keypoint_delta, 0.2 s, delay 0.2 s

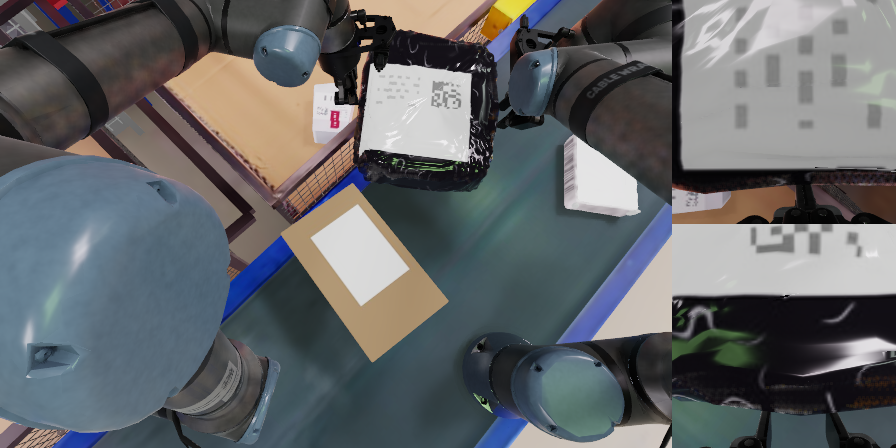R 320 627 406, -24 97 3, 13 1 99, 39. L 20 624 445, 21 98 -3, -12 -1 -99, 0. Camera 1147, -2 96 28, 100 2 0

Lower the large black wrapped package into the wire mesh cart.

R468499518496499507495498498 L477497519502499505501499496
